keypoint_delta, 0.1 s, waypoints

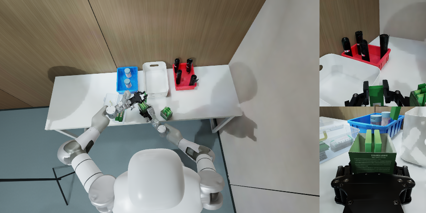R -139 1233 502, -56 25 79, 82 0 58, 65. L -122 1045 537, 80 14 58, 59 0 -81, 23. Camera 1286, -1 92 39, 100 1 0

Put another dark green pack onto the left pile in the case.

R500501498496498500505498505 L485505501497498502503498495
